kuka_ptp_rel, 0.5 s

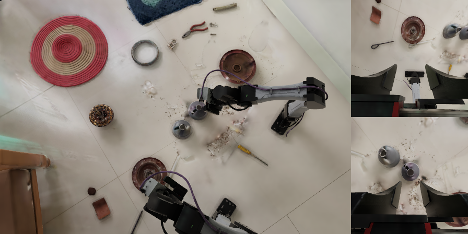R joints 31 94 67 -20 0 0, 364 -86 138, 59 36 -72, 52 -85 0, 55. L joints 11 85 110 -87 4 9, 270 354 317, 47 1 -88, 1 -100 -1, 87. Camera 298 264 1391, 12 -17 -98, -81 -59 0

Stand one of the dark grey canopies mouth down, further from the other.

R: PTP_REL {A1 0.05, A2 2.07, A3 -0.83, A4 2.92, A5 0.03, A6 0.03}
R: GRIP(55.0)
